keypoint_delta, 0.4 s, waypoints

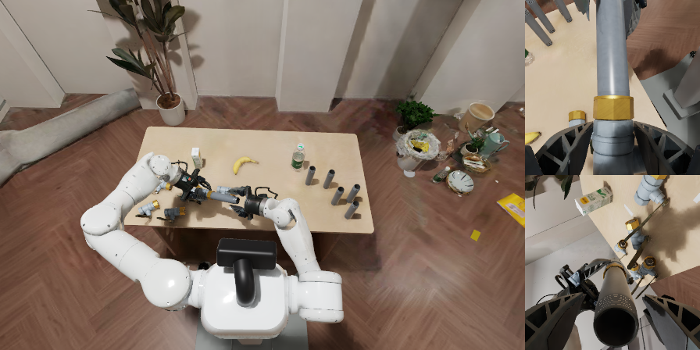R -109 1066 555, -85 34 40, 7 83 -56, 60. L -217 1109 604, 66 74 -9, -35 20 -92, 40. Camera 1273, 2 84 54, 100 -2 0

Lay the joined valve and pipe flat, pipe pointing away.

R532488485499496502500503497 L499504501507497521492505489
